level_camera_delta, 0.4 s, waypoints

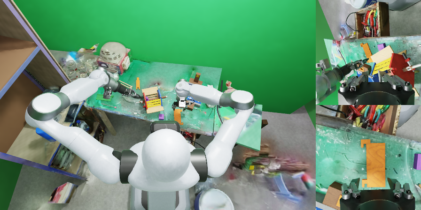R 169 1199 605, 1 100 -1, -100 1 -1, 68. L -112 985 588, 69 72 1, -68 65 32, 23. Camera 1247, 1 88 48, 100 -1 0

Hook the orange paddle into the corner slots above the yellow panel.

R493495502501499502501 L498502500500500500501
